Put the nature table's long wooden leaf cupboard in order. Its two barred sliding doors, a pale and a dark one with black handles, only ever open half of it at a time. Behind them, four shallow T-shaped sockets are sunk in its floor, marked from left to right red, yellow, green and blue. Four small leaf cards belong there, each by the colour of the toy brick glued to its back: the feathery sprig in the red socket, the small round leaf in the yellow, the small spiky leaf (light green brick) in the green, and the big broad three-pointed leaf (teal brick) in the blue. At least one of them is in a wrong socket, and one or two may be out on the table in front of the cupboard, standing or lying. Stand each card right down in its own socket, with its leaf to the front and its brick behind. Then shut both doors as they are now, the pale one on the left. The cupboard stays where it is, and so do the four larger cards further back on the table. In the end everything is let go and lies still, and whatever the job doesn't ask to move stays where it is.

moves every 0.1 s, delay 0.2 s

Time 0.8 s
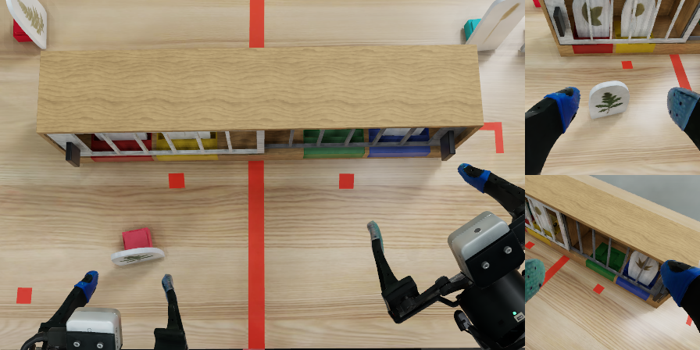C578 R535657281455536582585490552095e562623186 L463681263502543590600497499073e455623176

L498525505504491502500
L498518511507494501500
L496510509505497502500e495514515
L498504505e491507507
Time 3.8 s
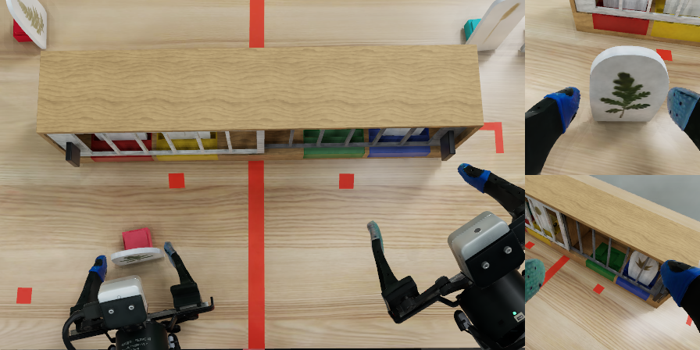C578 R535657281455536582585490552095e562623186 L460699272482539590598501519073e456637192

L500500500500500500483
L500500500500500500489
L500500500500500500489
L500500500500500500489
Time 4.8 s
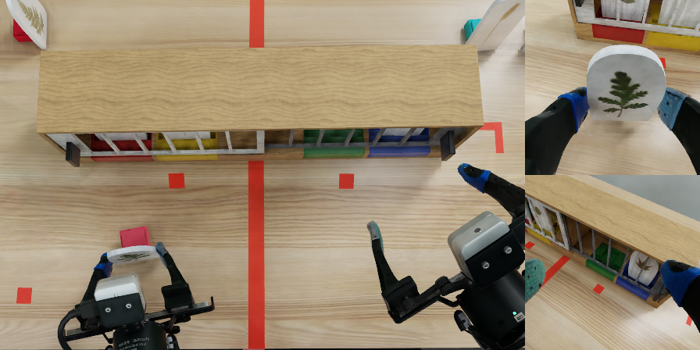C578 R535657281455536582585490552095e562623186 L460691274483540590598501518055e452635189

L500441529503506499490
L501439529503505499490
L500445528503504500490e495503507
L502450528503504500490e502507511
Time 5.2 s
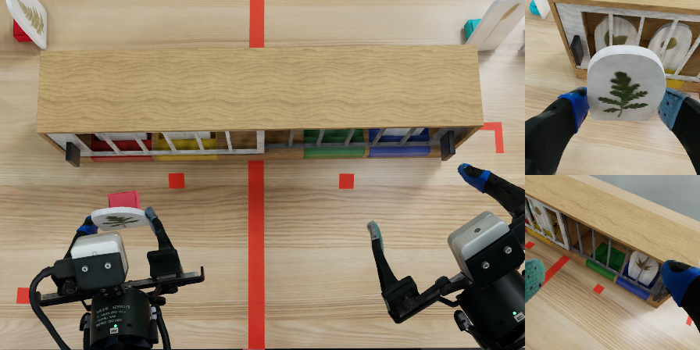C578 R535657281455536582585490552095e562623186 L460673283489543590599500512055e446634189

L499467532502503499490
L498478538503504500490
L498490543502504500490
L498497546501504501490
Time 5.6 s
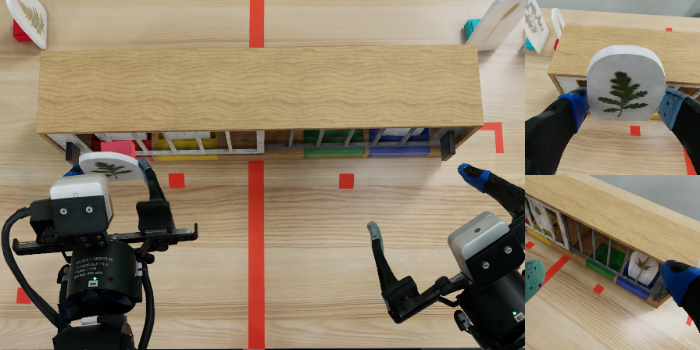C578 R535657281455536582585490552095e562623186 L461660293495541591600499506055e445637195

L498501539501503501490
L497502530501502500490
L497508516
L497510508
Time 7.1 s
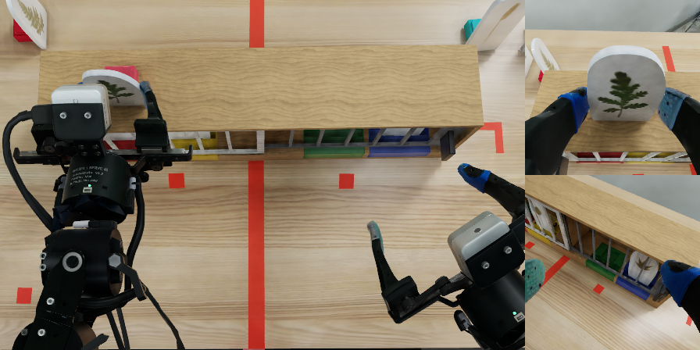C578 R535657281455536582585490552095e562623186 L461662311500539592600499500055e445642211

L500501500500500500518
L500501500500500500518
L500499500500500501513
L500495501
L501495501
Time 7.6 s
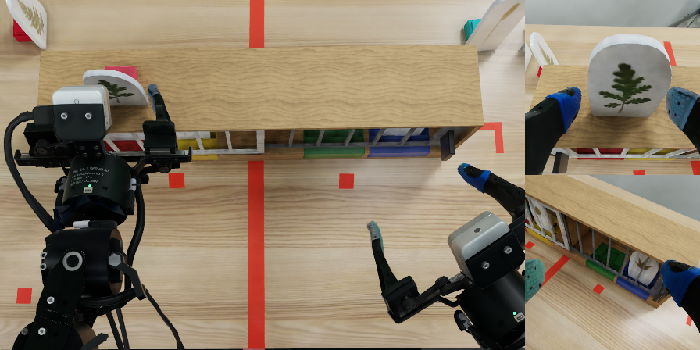C578 R535657281455536582585490552095e562623186 L461663311500541591600499500071e445642211

L501496501
L500498501
L500495490
L499491479
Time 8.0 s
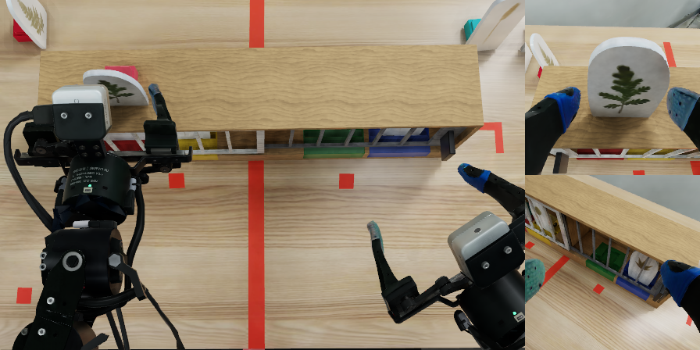C578 R535657281455536582585490552095e562623186 L461663311500541591600499500072e445642210

L492495474497500500500
L484500474495500500500
L473507474492500500500
L469514473490500500500
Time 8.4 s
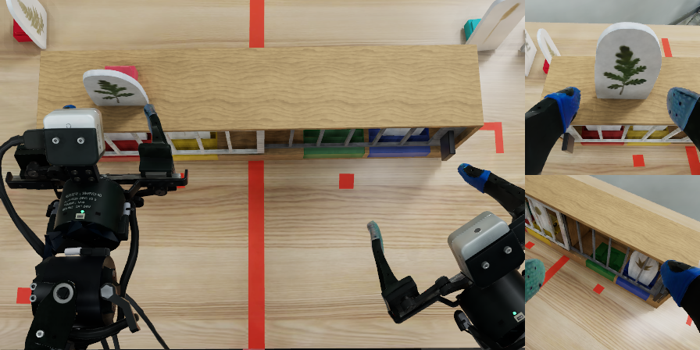C578 R535657281455536582585490552095e562623186 L458661303500543590600499500072e442640204

L472526479490500501500
L479537485490500501500
L483546490490500501500
L485549493491500501500
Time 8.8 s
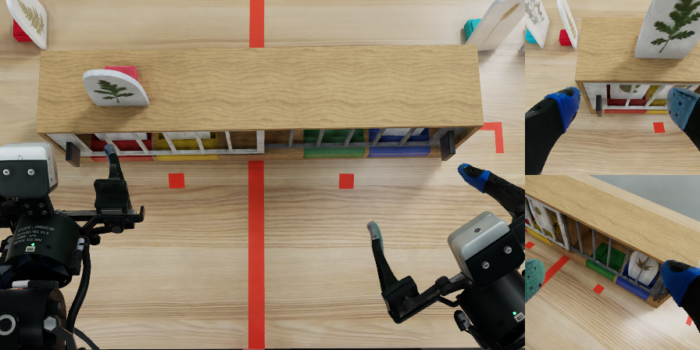C578 R535657281455536582585490552095e562623186 L449667295501553585600499500072e437636198

L490540501493500500500
L494529509496500500500
L499517515
L501513516
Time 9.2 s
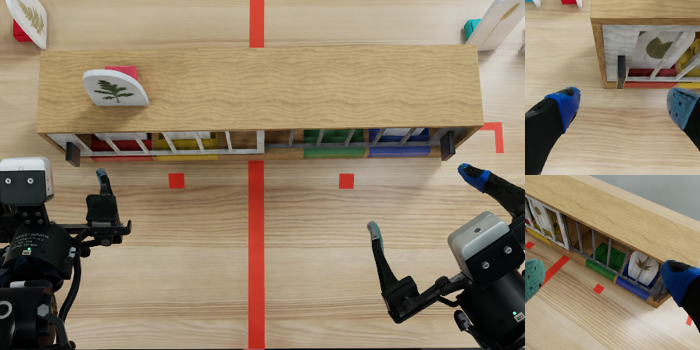C578 R535657281455536582585490552095e562623186 L443685294500561579600501500072e437637201

L502506511
L501503504
L501502500
hold
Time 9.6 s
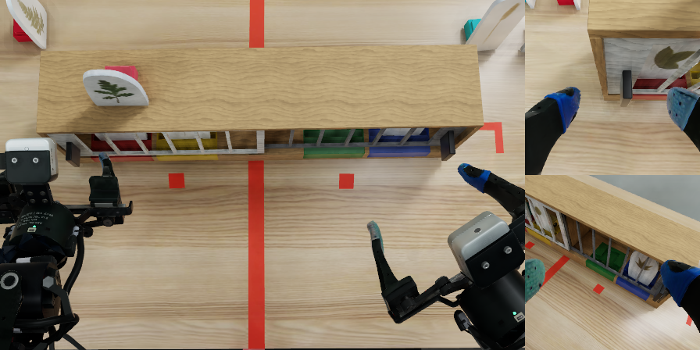C578 R535657281455536582585490552095e562623186 L443688298500562579600500500072e437639206

hold
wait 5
L501499502500499500460
L502498504499499500460
L502498503500500500460
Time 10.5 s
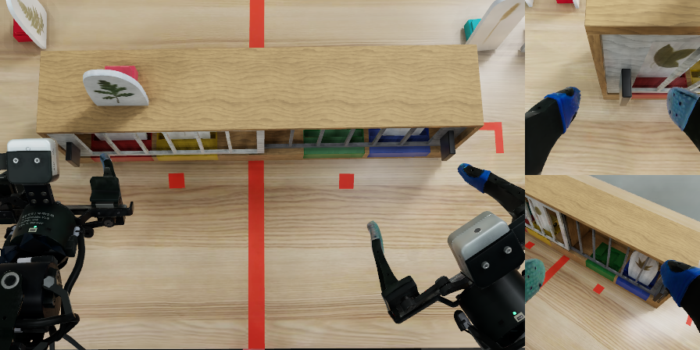C578 R535657281455536582585490552095e562623186 L444688299500562579600500500059e437639206

L500498501500500500471
L510500500499500500483
L521500500498500500494
L540499500497501499500
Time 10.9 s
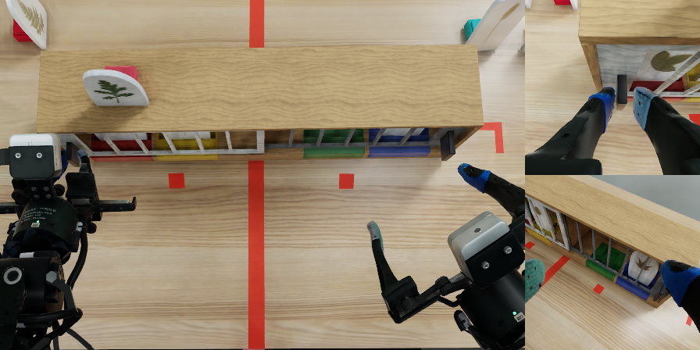C578 R535657281455536582585490552095e562623186 L444688299499562578600500501013e439640207

L550499500496501499500
L556499500496501499500
L556498500496501499500
L556498500496501499500
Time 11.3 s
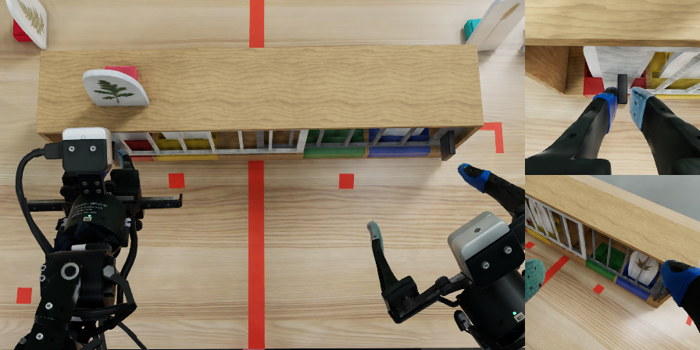C578 R535657281455536582585490552095e562623186 L459688299499566575600501501010e445642209

L556499500496500499500
L549499500496500499500
L542499500496501499500e519501516
L528500501e510500513
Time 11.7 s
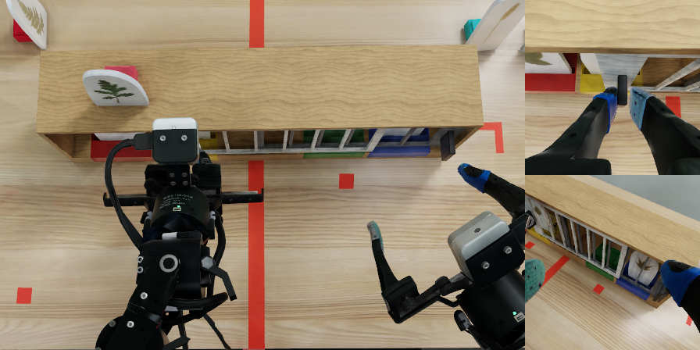C578 R535657281455536582585490552095e562623186 L483688299500571570600500501010e457644215

L521500501
L514500500
L512500499
L508500499
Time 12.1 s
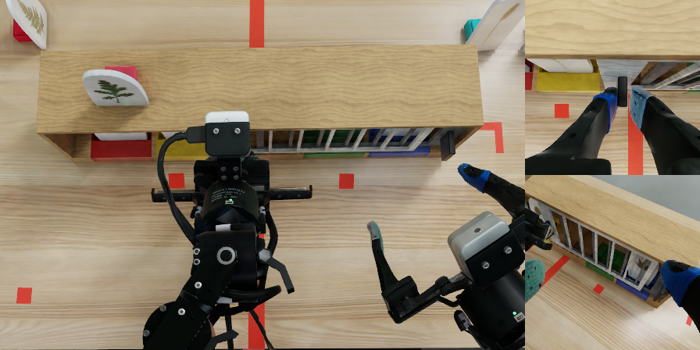C578 R535657281455536582585490552095e562623186 L491688300500573569600500501010e462644218

L504500499
L503500500
L503500500
L503500499
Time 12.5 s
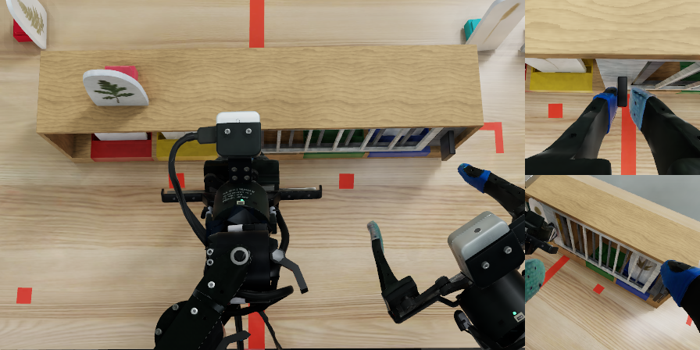C578 R535657281455536582585490552095e562623186 L493688300499572569600501501010e463644219

L503500499
L503500499
L503500500
L502500499
L502500499
L502500499
L502500500
hold
L500498493500501499540
L498497487500501499540
L492497481500503501540
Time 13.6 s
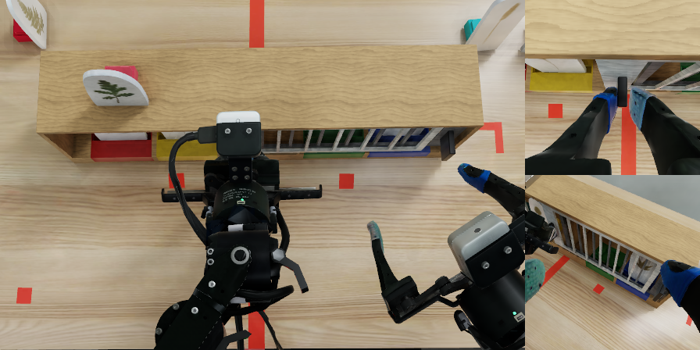C578 R535657281455536582585490552095e562623186 L494687299500572569600500500017e463644218

L486500479500506503532
L479501486503503503520
L473502493505499502507
L458505500509495502500
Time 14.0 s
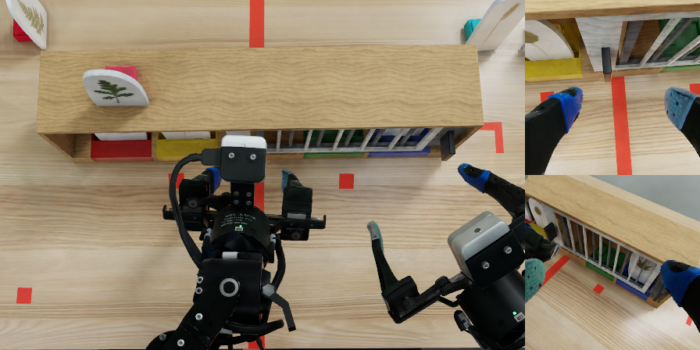C578 R535657281455536582585490552095e562623186 L495686292508572569600497491072e459644213

L445507504513491502500
L433511505515490503500
L431512504516492503500
L432513503514494505500
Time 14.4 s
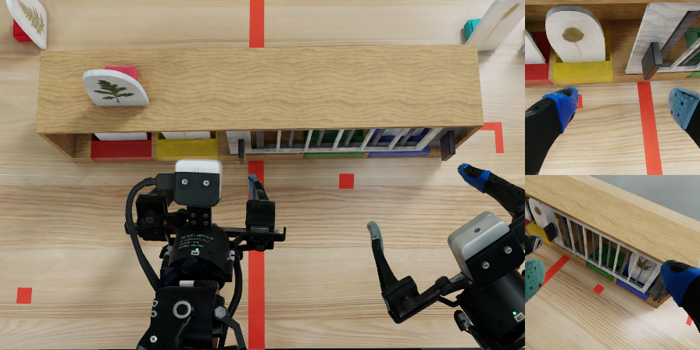C578 R535657281455536582585490552095e562623186 L481687293507557582600495495075e451642206

L439512503512496505500
L454509509508498504500
L464509515505498505500
L478504521503498504500
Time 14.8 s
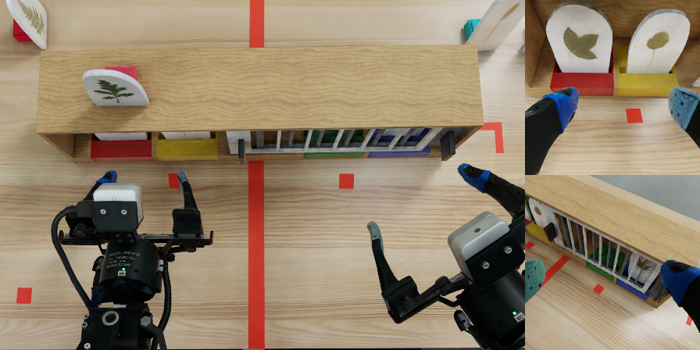C578 R535657281455536582585490552095e562623186 L462691294504543590600496498075e445641204

L484503522501497504500
L487501514501497504500
L489500506500498503500
L489500502500498503500
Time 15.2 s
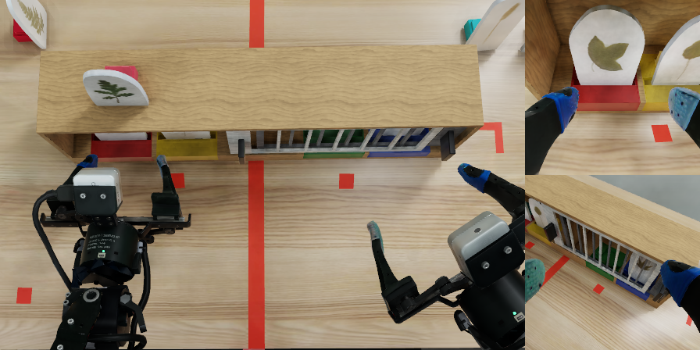C578 R535657281455536582585490552095e562623186 L458692301503540592600497498075e444642208

L489500501500498503500
L488500501500498503500
L488500501500498503500
L491500501500498503500
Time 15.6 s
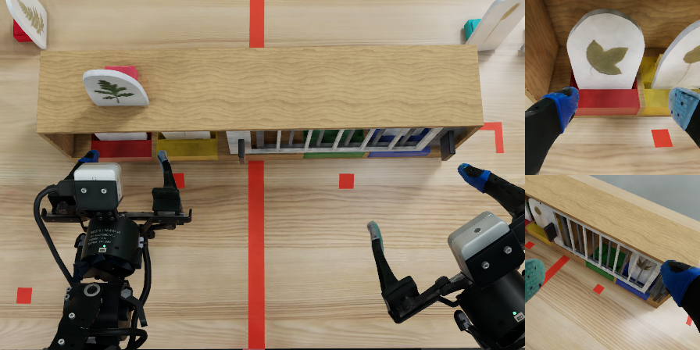C578 R535657281455536582585490552095e562623186 L459692301503540592600497498075e445642209

L494500500
L497500500
hold
hold
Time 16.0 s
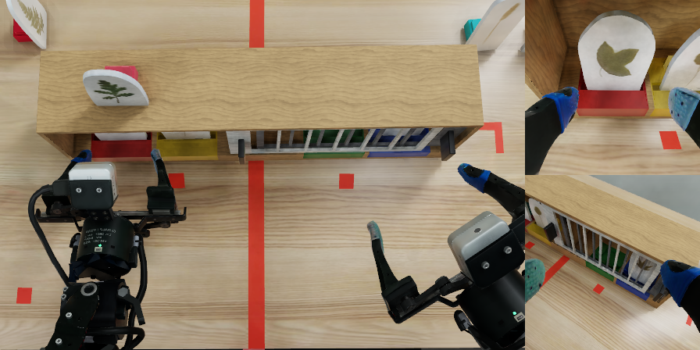C578 R535657281455536582585490552095e562623186 L456692301501540592600499500075e444642209

hold
hold
L500500510
L499501521
L500500525
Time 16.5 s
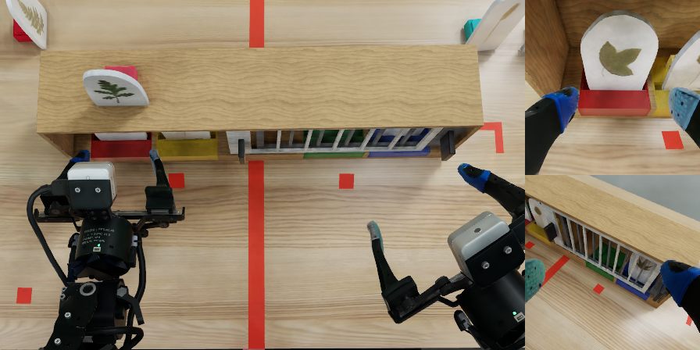C578 R535657281455536582585490552095e562623186 L456693302500540592600500500075e444642210

L502500522
L503502511
L503501504
L503501500
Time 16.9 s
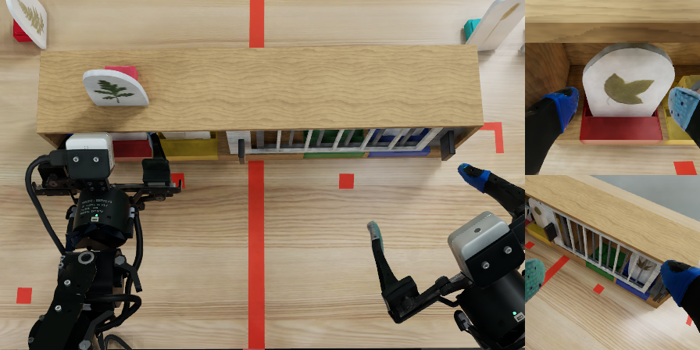C578 R535657281455536582585490552095e562623186 L455693310500540592600501500075e445643216

L503500500
L503500500
L502500501
hold
hold
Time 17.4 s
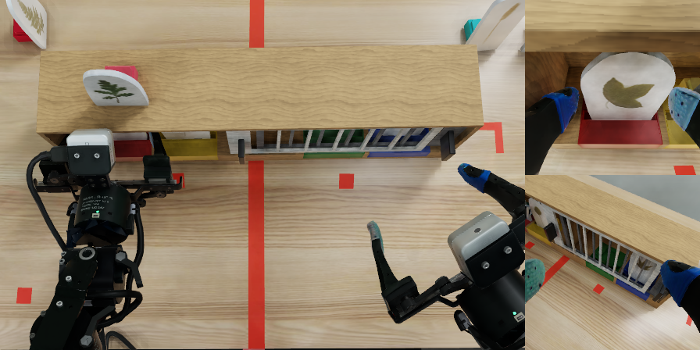C578 R535657281455536582585490552095e562623186 L455693310500540592600501500075e445643217

hold
hold
L500500500501500500475
L500500500501500500475
L500500500500500500486
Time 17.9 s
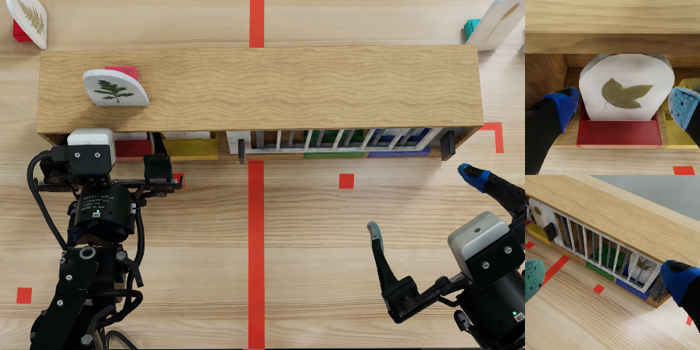C578 R535657281455536582585490552095e562623186 L455693310500540592600500500070e446643217

L500500500500500500489
L500500500500500500489
L500500500500500500489
L500494500
L500488500
L500488497
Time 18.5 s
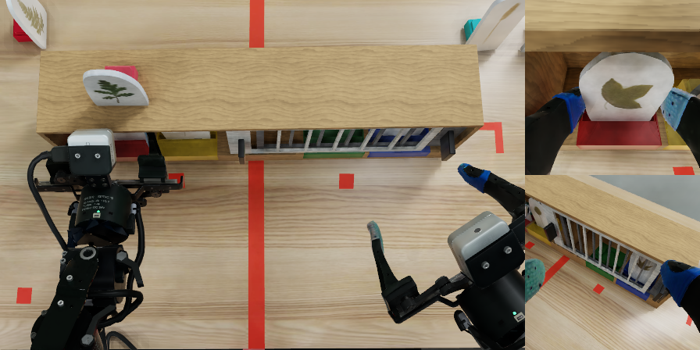C578 R535657281455536582585490552095e562623186 L455693310500540592600500500062e446643217

L500492494
L498498483
L497500474
L498499463
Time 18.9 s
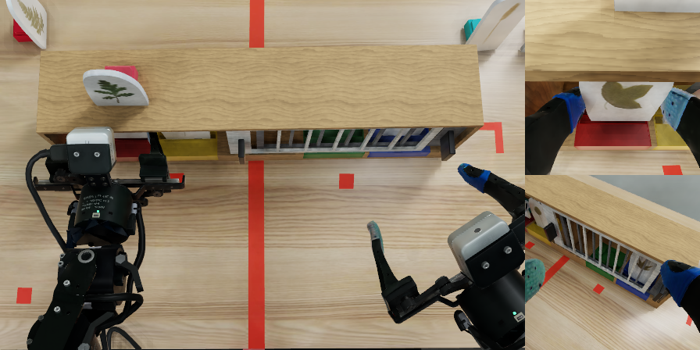C578 R535657281455536582585490552095e562623186 L457689308501539592600499499062e444642212

L499496458
L504486466500501501490
L508479476
L517462489502503500490
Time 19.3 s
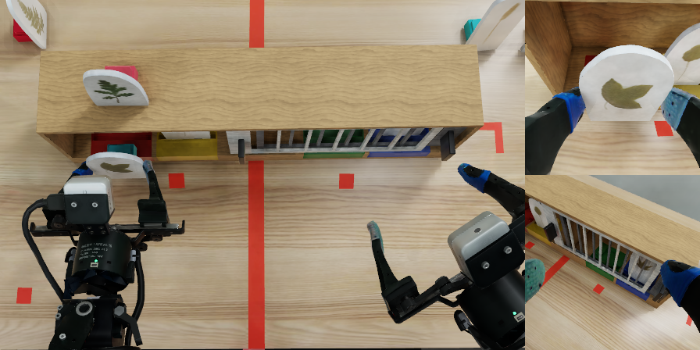C578 R535657281455536582585490552095e562623186 L457688295501540591600499500062e443640203

L523452495501504499490
L526447497501505499490
L527445498502504499490
L527457501501504500490
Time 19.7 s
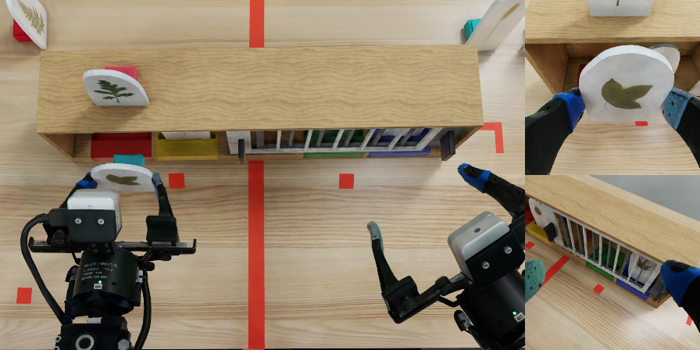C578 R535657281455536582585490552095e562623186 L464671291504541591600500496062e440637196

L528467504501503499490
L533481513501502499490e526513513
L540489519502503499490e534516519
L544497522500503499490
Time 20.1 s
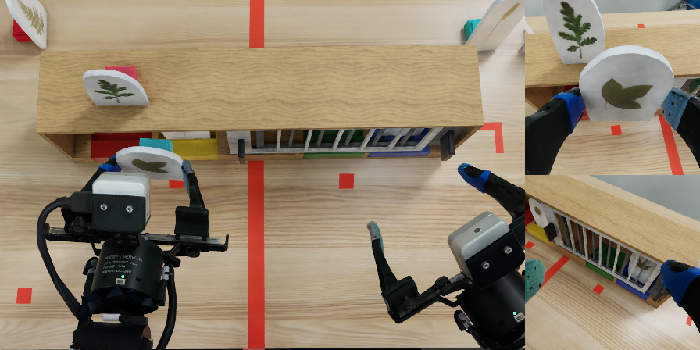C578 R535657281455536582585490552095e562623186 L473659292507541591600501492062e442638198

L545499523500503500490
L545499526
L542501528500502500490
L535503532e521502541
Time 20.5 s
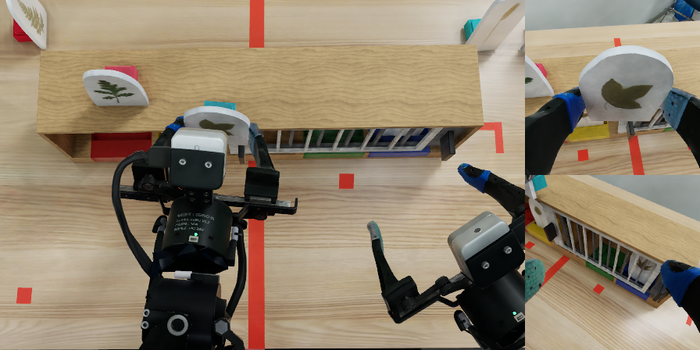C578 R535657281455536582585490552095e562623186 L492657303511539591599500488062e456643210

L530504535e516498544
L521505530
L516506522
L508511512
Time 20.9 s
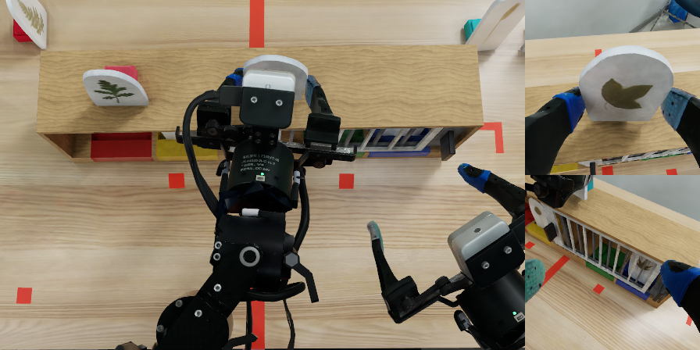C578 R535657281455536582585490552095e562623186 L503658314512540591599500487062e464643223

L503513505
L501509500
L500503500
hold
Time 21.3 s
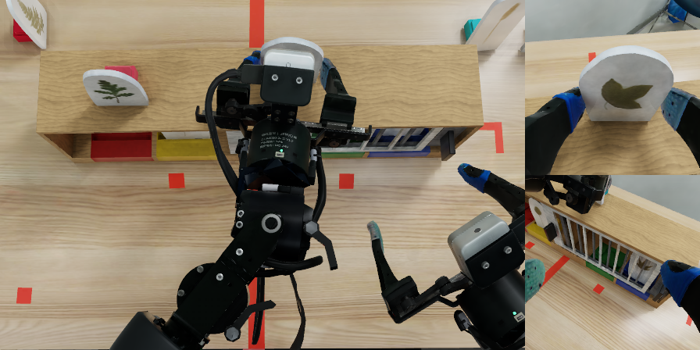C578 R535657281455536582585490552095e562623186 L507662318512540591599500487062e466642229

hold
L500501500500500500518
L500501500500500500518
L500500500500500500512
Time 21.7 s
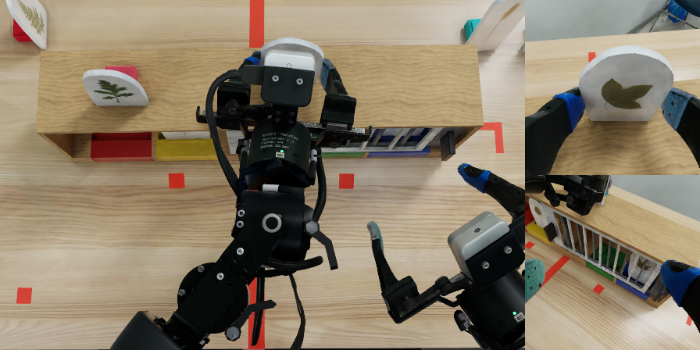C578 R535657281455536582585490552095e562623186 L507662318512540591599500487064e466642229

hold
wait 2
L498495489
L496491479
L487492477
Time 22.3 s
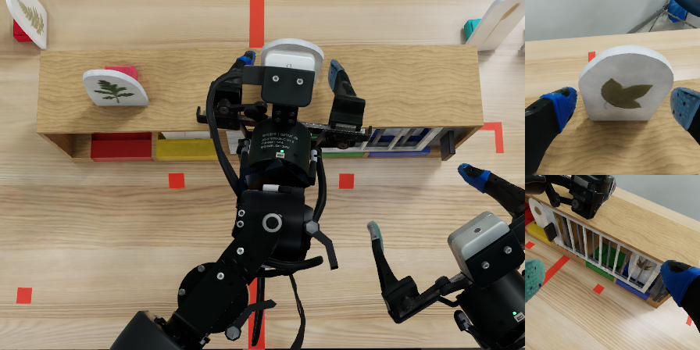C578 R535657281455536582585490552095e562623186 L507662318512540591599500487078e465643228

L478495480500499500500
L460495482500496500500
L448496481500495500500
L439496481500495500500
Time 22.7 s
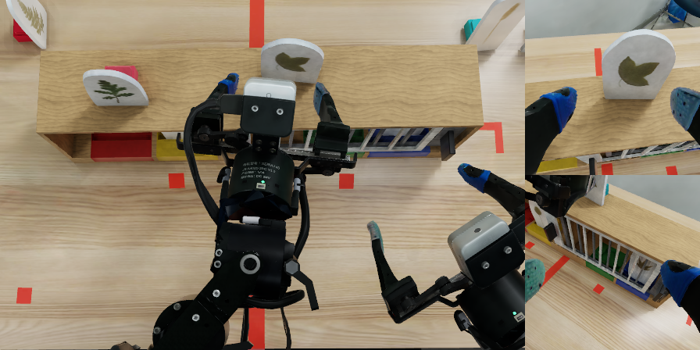C578 R535657281455536582585490552095e562623186 L501659310512539591599500487078e459644221

L439496480500495500500
L441494481501495500500e477489461
L443495482501495500500e482486461
L455498488500495500500
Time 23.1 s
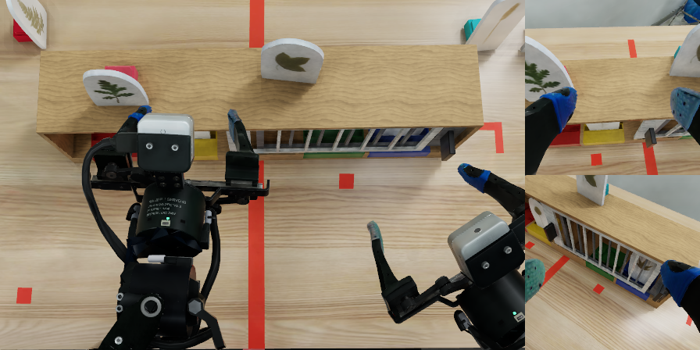C578 R535657281455536582585490552095e562623186 L475657302505539592600500495078e445642209

L465500495500497502500
L482502506
L490506512
L496505510
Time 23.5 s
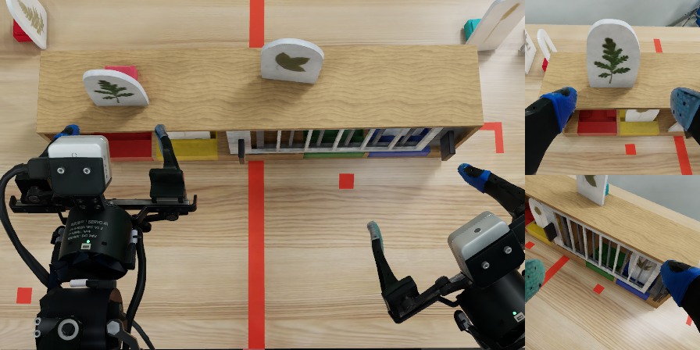C578 R535657281455536582585490552095e562623186 L461657299501540592600500499078e440639202

L497502504
hold
hold
hold
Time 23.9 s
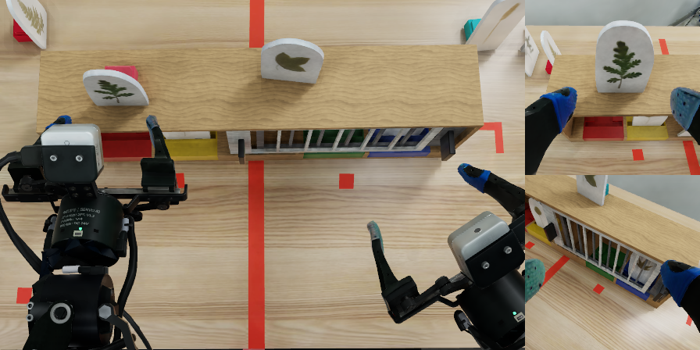C578 R535657281455536582585490552095e562623186 L461658302501540592600500499078e440639204

L500504512501499500494
L501508524501499500494
L501509526
L500508521
L500505511
L501502504
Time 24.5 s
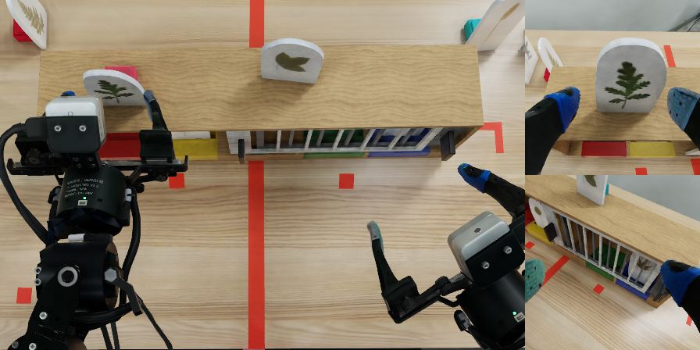C578 R535657281455536582585490552095e562623186 L460661310499538592600500500073e442641209

hold
hold
hold
hold
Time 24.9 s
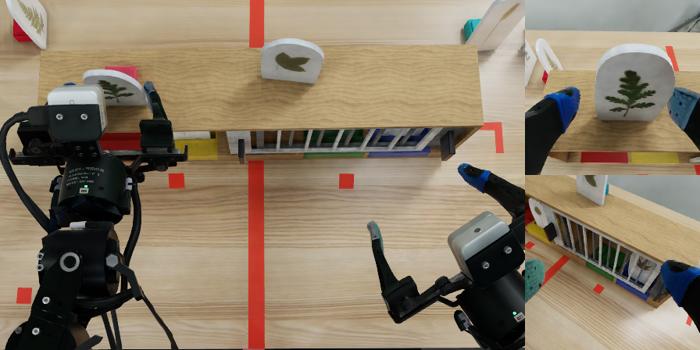C578 R535657281455536582585490552095e562623186 L460662311499539592600501501073e442642212

L501500500500501500471
L501500500500501500471
L500500500500500501484
L500500500500500501489
L499500500500500500489
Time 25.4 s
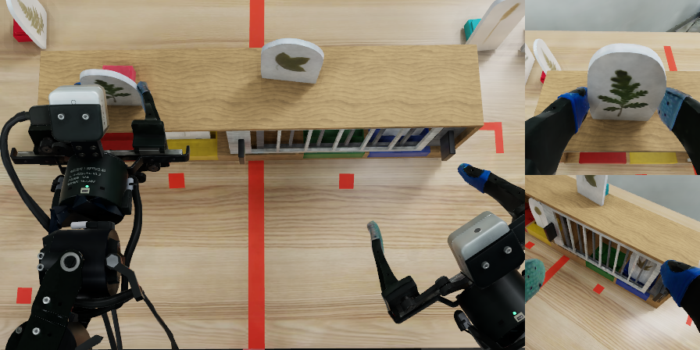C578 R535657281455536582585490552095e562623186 L461662311500539592600500500055e442642212

L499500500500500500489
L499491500
L499482500
L497483489500500501490
L495490477
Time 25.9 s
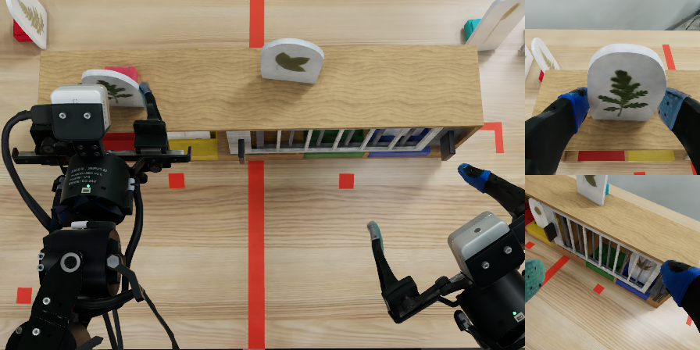C578 R535657281455536582585490552095e562623186 L461660311501540592600500499055e442641210

L491499460497499503490
L489499451495499503490
L491502458496500503490
L493507468497500503490
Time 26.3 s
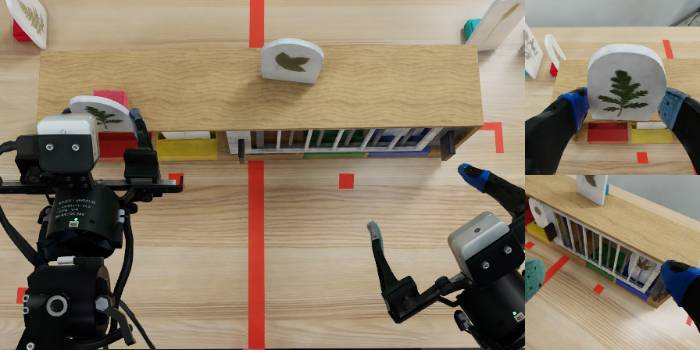C578 R535657281455536582585490552095e562623186 L459657301499541591600503500055e439639203

L494521482497499502490e504493482
L495533492497500502490e509500492
L494550498496499502490
L494559501495499503490
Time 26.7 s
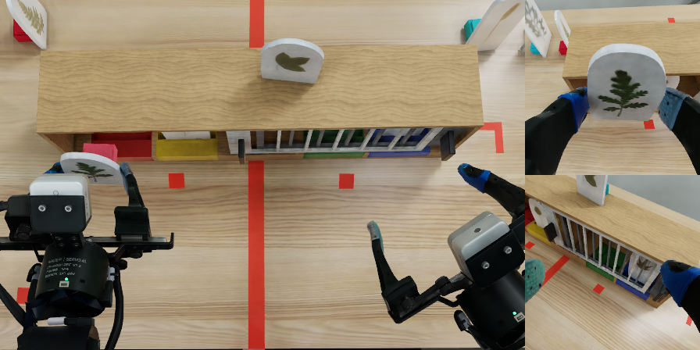C578 R535657281455536582585490552095e562623186 L457664290498545589600506499055e438634194

L496554505495499502490
L498544507496500502490
L499528517
L500518524
